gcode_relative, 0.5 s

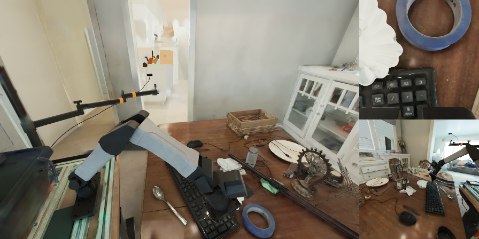R 446 -249 53, 45 -5 -89, 1 -100 6, 0. Camera 230 -485 609, 28 84 -45, 95 -32 -1

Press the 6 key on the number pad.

G91 G1 X-5.7 Y3.3 Z-20.5 A1.2 B2.1 C-0.4 S0.0
